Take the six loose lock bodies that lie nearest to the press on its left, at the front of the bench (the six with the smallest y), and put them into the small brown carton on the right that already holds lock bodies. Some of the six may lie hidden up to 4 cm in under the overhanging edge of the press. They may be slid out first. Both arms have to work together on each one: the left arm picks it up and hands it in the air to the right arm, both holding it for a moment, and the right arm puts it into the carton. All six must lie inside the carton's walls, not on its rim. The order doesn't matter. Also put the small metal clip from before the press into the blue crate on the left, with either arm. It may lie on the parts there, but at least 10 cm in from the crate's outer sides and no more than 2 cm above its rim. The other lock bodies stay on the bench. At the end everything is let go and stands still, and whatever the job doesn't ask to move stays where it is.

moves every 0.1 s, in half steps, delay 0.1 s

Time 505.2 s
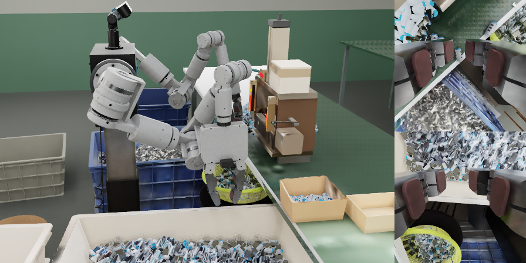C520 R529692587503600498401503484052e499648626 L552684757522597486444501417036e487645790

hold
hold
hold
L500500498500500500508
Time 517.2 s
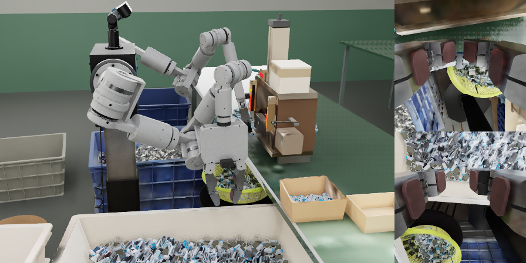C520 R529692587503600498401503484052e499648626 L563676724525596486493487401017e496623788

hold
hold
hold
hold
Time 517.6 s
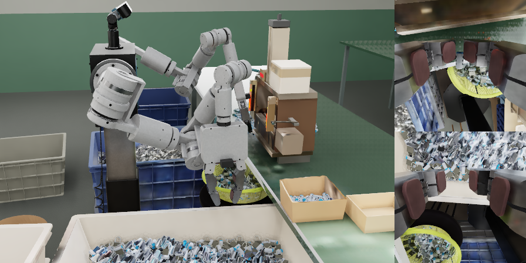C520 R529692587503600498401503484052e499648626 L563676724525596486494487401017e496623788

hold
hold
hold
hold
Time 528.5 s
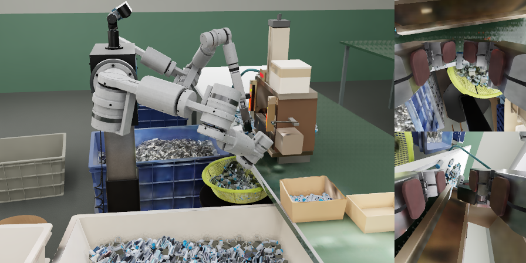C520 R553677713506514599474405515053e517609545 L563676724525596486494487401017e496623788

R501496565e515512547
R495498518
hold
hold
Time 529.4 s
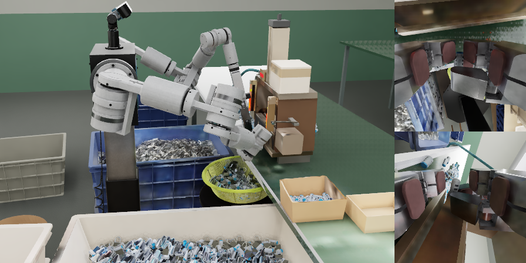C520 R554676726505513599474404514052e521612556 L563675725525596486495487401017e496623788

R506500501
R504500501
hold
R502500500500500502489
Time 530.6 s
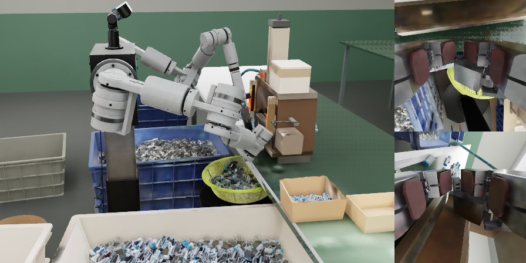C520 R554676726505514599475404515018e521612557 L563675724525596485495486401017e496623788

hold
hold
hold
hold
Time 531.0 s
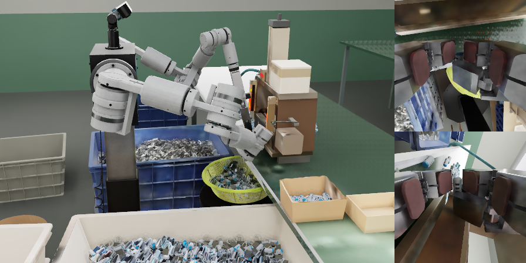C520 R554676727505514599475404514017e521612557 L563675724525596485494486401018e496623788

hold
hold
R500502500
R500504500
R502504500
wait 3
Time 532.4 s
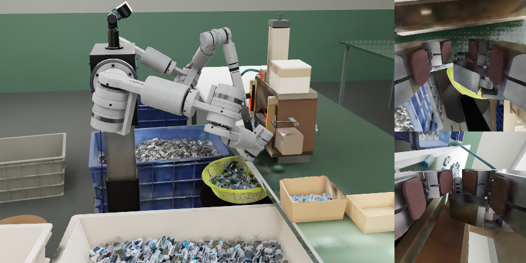C520 R554676726505513599475404514017e521612557 L563675724525596486495487401039e496623788

L500482502
L498476502498500500507
L495472503
L495472503
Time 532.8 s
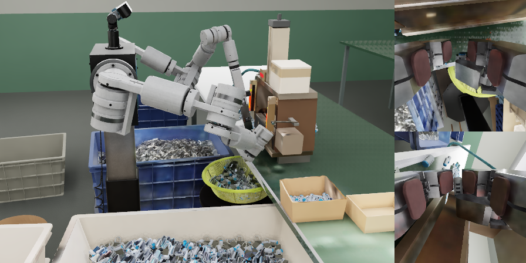C520 R554676726505513599475404514017e521612557 L563672725525596486495487401039e496621788

L495472503
L497472506500500500507
L495470503
L498480502
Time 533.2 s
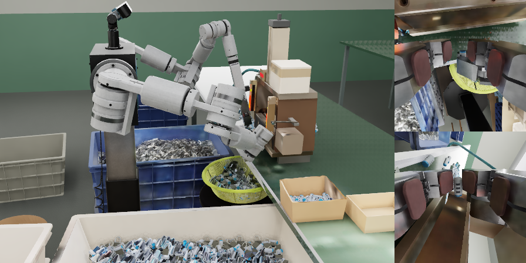C520 R554676726505513599475404514017e521612557 L562666726525596486495487401038e497618788

L500492500
L500498500500500500508
hold
hold
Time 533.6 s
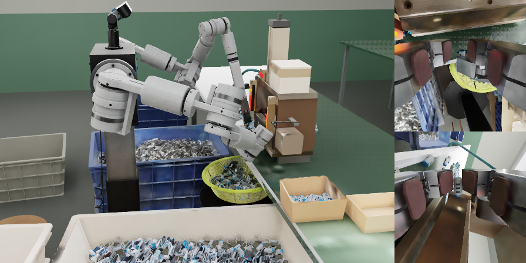C520 R554676726505513599475404514017e521612557 L562665726525596486495487401038e497616788

hold
L500500500500500500508
hold
hold
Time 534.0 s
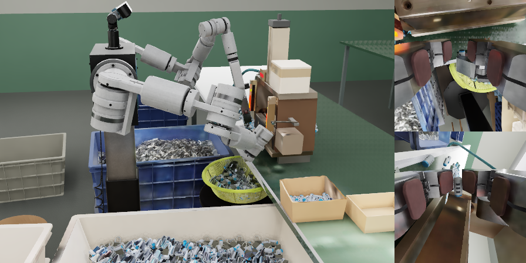C520 R554676726505513599475404514017e521612557 L562664726525596486495487401036e497616788

hold
L500500500500500500505
hold
hold
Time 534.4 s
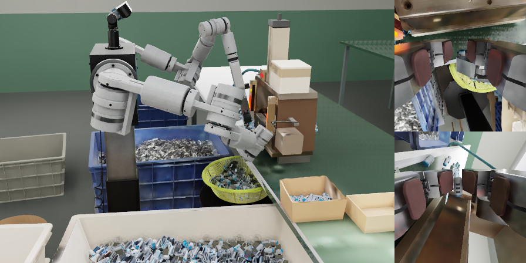C520 R554676726505513599475404514017e521612557 L562664726525596486495487401036e497616788

L500500500500500500505
L500500500500500500507
hold
hold
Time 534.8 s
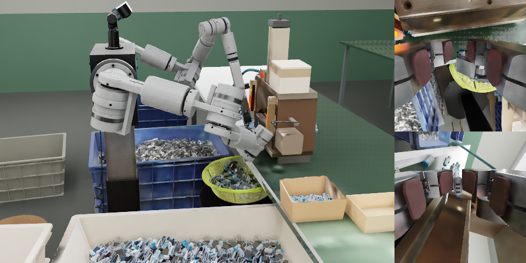C520 R554676726505513599475404514017e521612557 L562664726525596486495487401035e497616788

L500500500500500500506
hold
hold
hold
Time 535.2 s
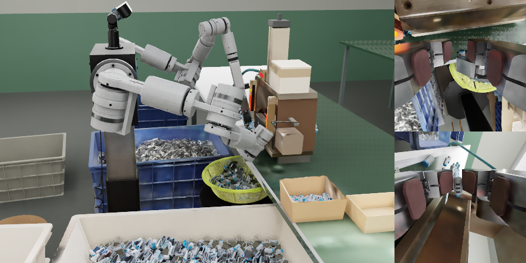C520 R554676726505513599475404514017e521612557 L562664726525596486495487401036e497616788

hold
L500500500500500500505
hold
hold
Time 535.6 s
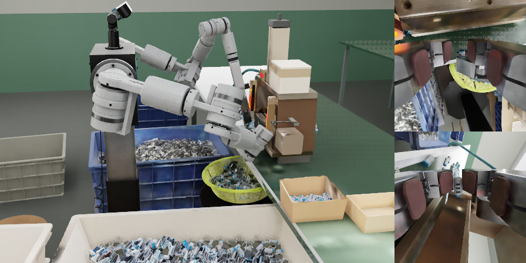C520 R554676726505513599475404514017e521612557 L562664726525596486495487401036e497616788

L500500500500500500505
L500500500500500500505
hold
hold
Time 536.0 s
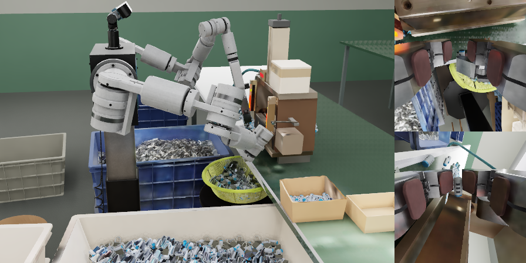C520 R554676726505513599475404514017e521612557 L562664726525596486495487401037e497616788

R496500497498498500500e500492500
R490498488494494497500e502472498 L500500500500500500506
R479494475489488492500e505448495
R474496458481482489500e501424490
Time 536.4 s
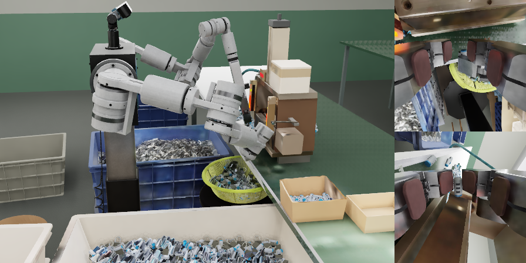C520 R554677725502517599473405517017e521607557 L562664726525596486495487401035e497616788

R475502436473480488500e497402490 L500500500500500500505
R487510409468480487500e490384486
R501516381460482486500e478374485
R522520346452488483500e463362478
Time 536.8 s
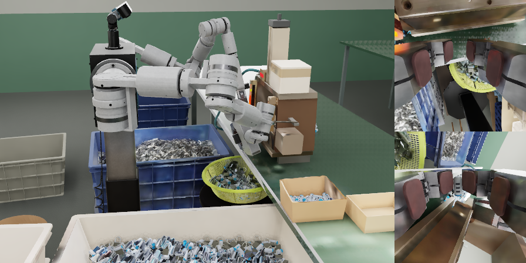C520 R549679708490538592463413532017e520586554 L562664726525596486495487401033e497616788

R547514317448496484500e449362476 L500500500500500500508
R570504286444504484500e433362476
R587484266442514481500e419370474
R598464245442522481500e407380470
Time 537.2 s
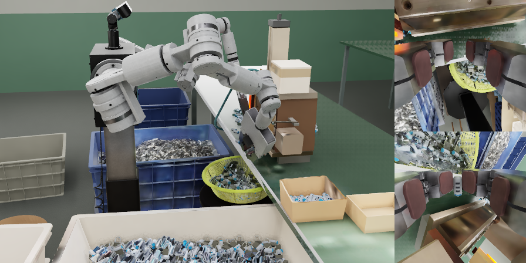C520 R559682667495572569455437563017e508558549 L562664726525596486495487401034e497616788

R597440247448528480500e405398474 L500500500500500500506
R592422245453534479500e399410473
R576406267460536480500e402426476
R561404291468534481500e412444479
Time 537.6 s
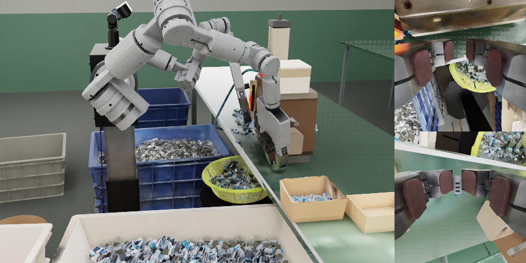C520 R578669612518592536467472590017e489537544 L562664726525596486495487401032e497616788

R543414326474530484500e426460481 L500500500500500500509
R527434373482524487500e445474486
R512460429491512493500e467484493
R506482475e488494498 L500500500500500500506
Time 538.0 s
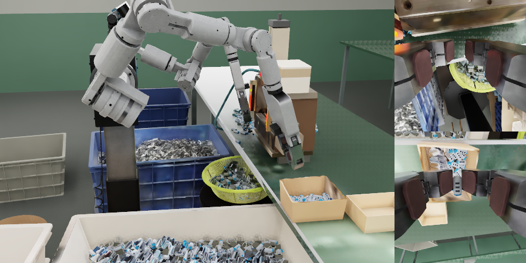C520 R586654579532593515484490598017e475529540 L562664726525596486495487401034e497616788

R503496494 L500500500500500500505
hold
hold
L500500500500500500507
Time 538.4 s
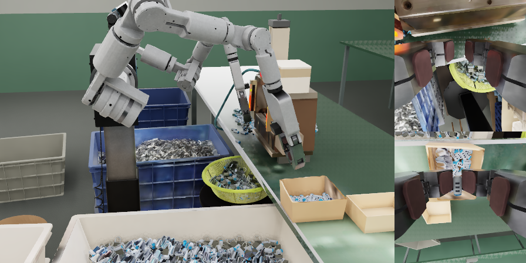C520 R586653577533594513485491598017e473528540 L562664726525596486495487401035e497616788

hold
hold
hold
L500500500500500500508
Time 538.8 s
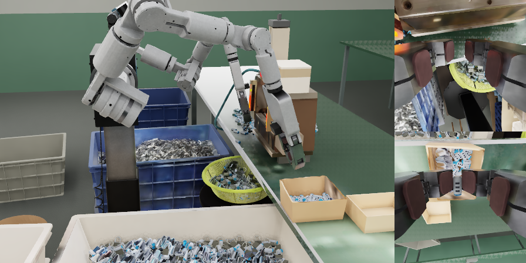C520 R586653577533594513485491598017e473528540 L562664726525596486495487401036e497616788

hold
hold
hold
L500500500500500500507
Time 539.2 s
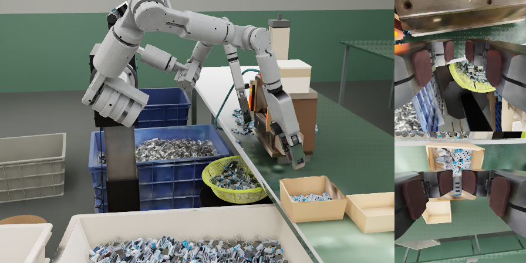C520 R586653577533594513485491598017e473528540 L562664726525596486495487401036e497616788

hold
hold
hold
L500500500500500500508
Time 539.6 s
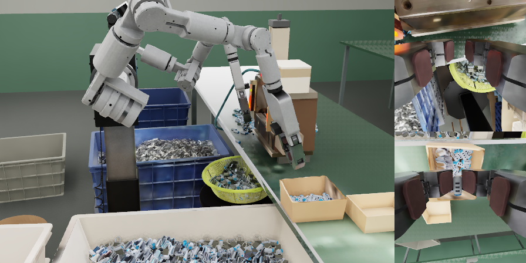C520 R586653577533594513485491598017e473528540 L562664726525596486494487401036e497616788

hold
hold
hold
L500500500500500500507
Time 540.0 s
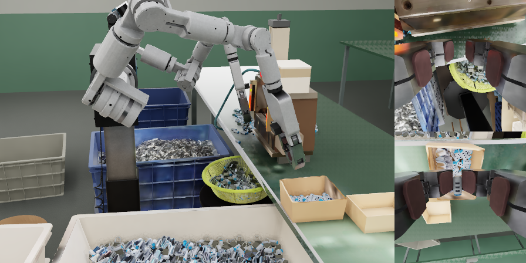C520 R586653577533594513485491598017e473528540 L562664726525596486494487401037e497616788

hold
hold
L500500500500500500507
hold
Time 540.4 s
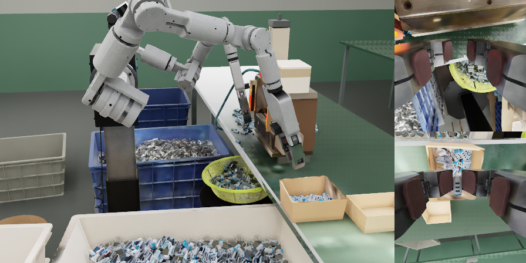C520 R586653577533594513485491598017e473528540 L562664726525596486494487401039e497616788

hold
hold
L500500500500500500508
hold
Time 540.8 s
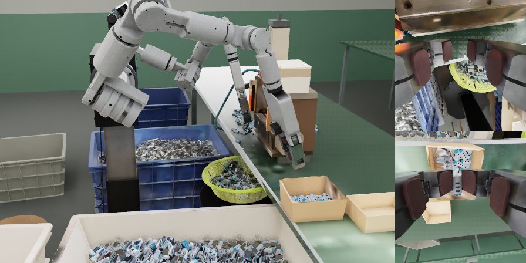C520 R586653577533594513485491598017e474529540 L562664726525596486494487401040e497616788

R512514504e513504506
R541554508e548518517
R565600513e583538526 L500500500500500500507
R570630516e599554531
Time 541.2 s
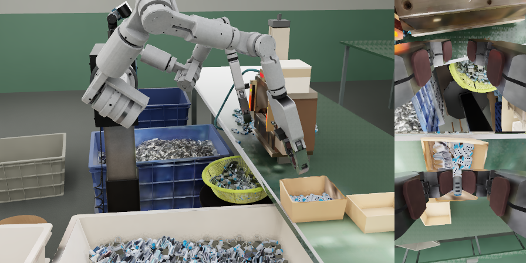C520 R592661578533593514485491598017e480532542 L562664726525596486494487401040e497616788

R556630516e589558527
R533592511e560542519
R506542503e523518507 L500500500500500500508
R500510502
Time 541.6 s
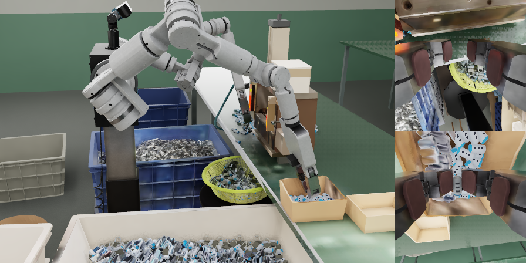C520 R602682581532594513484491598017e495541547 L562664726525596486494487401040e497616788

hold
hold
L500500500500500500507
hold
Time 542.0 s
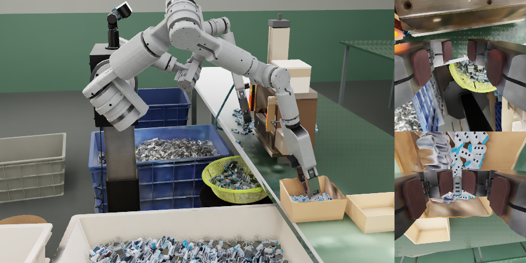C520 R602682581532594513485491598017e496541547 L562664726525596486494487401040e497616788

hold
hold
L500500500500500500507
R500498500500500500520
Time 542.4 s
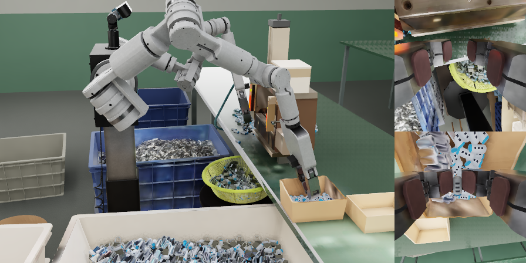C520 R602682581532594513485491598017e496541547 L562664726525596486494487401040e497616788

R500498500500500500520
R498488500500500500505
R496476499 L500500500500500500508
R498470500
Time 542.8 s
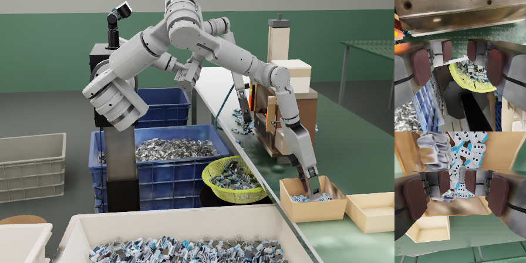C520 R602681581532594513485491598033e495541547 L562664726525596486494487401040e497616788

R498476500
R498474500500500500517
R496472499500500500517 L500500500500500500506
R496472499500500498505
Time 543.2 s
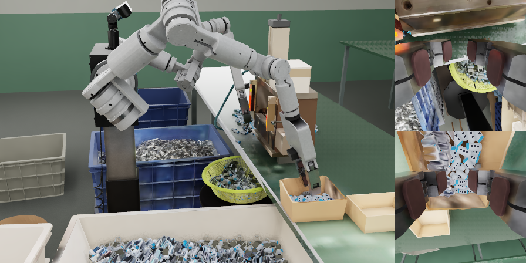C520 R601675581532594513485491598050e493539547 L562664726525596486494487401040e497616788

R494472499
R496470499
R496474499 L500502502500500500507
R490478499
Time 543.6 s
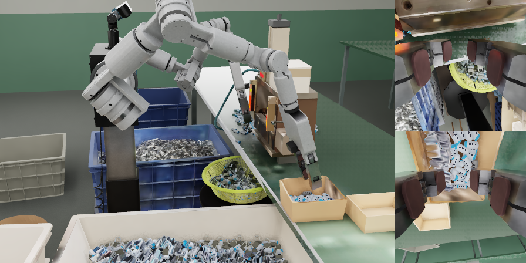C520 R601669580533593513485491599052e490536546 L562664726525596486494487401039e497616788

R484480498 L500500500
R482478497 L500500500500500500505
R482478497 L500500500500500500505
R480478497
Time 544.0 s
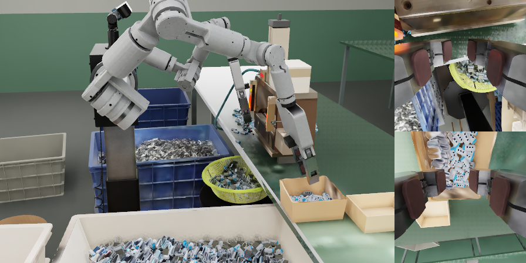C520 R598664580534593513485491598051e486534545 L562664726525596486494487401040e497616788

R480478495
R482478495 L500500500500500500506
R484478498
R482478497
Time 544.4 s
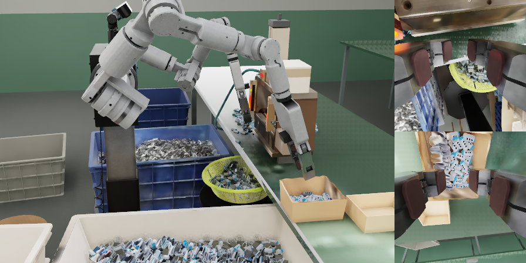C520 R594660580534593513484491598052e481532543 L562664726525596486494487401039e497616788

R480478497
R482478495 L502500500500500500507
R482478495
R482478497
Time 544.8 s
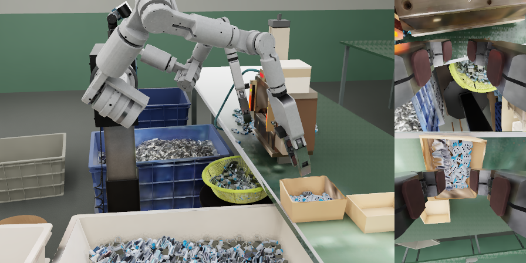C520 R590656579534593513485491598053e477530542 L562664726525596486494487401039e497616788

R482480497
R490488499 L500500500500500500507
R498496500
hold
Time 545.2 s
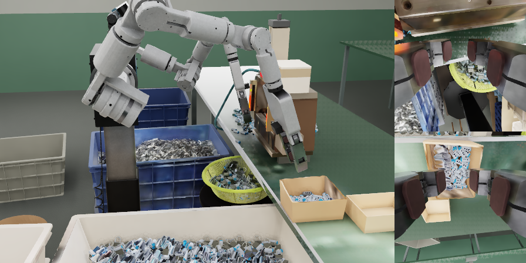C520 R587653578534593513484491598052e474528541 L562664726525596486495487401038e497616788

hold
L500500500500500500506
hold
hold
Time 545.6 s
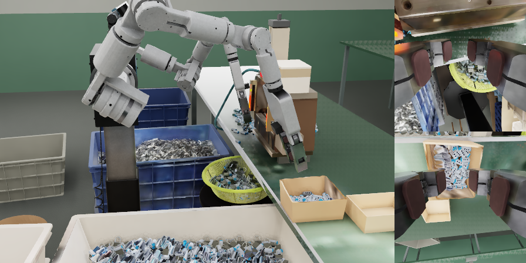C520 R587653578534593513485491598052e474528541 L562664726525596486495487401038e497616788

hold
L500500500500500500508
hold
hold
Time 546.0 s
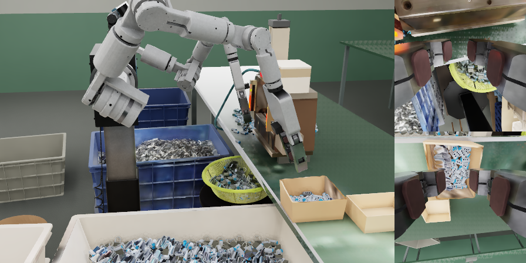C520 R587653578534593513485491598053e474528541 L562664726525596486494487401037e497616788

hold
L500500500500500500507
hold
hold
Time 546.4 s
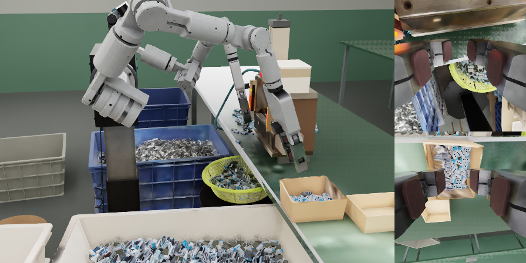C520 R587653578534593513485491598052e474528541 L562664726525596486494487401037e497616788

hold
L500500500500500500506
hold
hold
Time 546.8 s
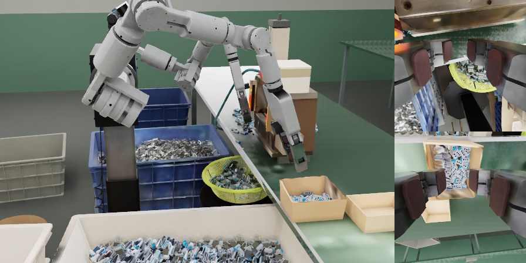C520 R587653578534593513485491598051e474528541 L562664726525596486494487401036e497616788

L500500500500500500505
L500500500500500500505
hold
hold
